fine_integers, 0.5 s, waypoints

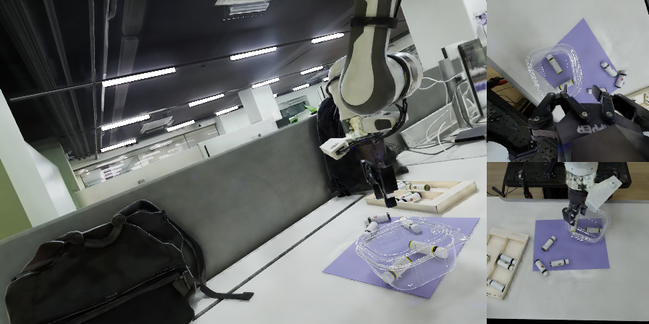R 466 14 143, 7 2 -100, 77 -64 4, 64. Camera 70 576 393, 86 -51 -6, -49 -79 -37
46589,1356,14348,28340,13231,1040,6359

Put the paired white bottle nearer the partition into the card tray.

51702,-4066,14505,28971,11965,432,5483
